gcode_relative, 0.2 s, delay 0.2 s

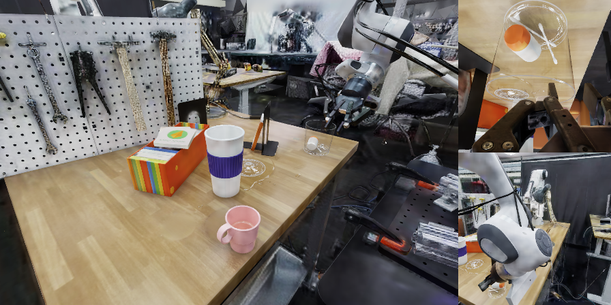R 376 -126 94, 3 71 -70, -100 0 -4, 35. Camera 111 532 346, 67 -58 -46, -67 -75 -2

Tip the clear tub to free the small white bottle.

G91 G1 X-0.4 Y-0.3 Z0.6 A0.0 B0.0 C0.0 S32.4
